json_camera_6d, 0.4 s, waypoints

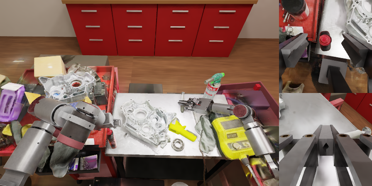R 264 62 1038, -59 -6 81, 58 -72 37, 0. L -149 160 759, -4 33 94, 99 -12 8, 58. Camera 857, -1 -66 -75
{"right": {"position": [0.264, 0.062, 1.038], "rotation": [-0.559, -0.688, -0.463, 0.584, -0.723, 0.369], "gripper": 0.000}, "left": {"position": [-0.149, 0.160, 0.759], "rotation": [-0.145, -0.934, 0.326, 0.989, -0.124, 0.083], "gripper": 0.058}}

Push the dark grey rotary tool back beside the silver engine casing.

{"right": {"position": [0.268, 0.064, 1.037], "rotation": [-0.560, -0.688, -0.462, 0.586, -0.723, 0.367], "gripper": 0.000}, "left": {"position": [-0.149, 0.160, 0.760], "rotation": [-0.147, -0.939, 0.312, 0.988, -0.126, 0.088], "gripper": 0.060}}
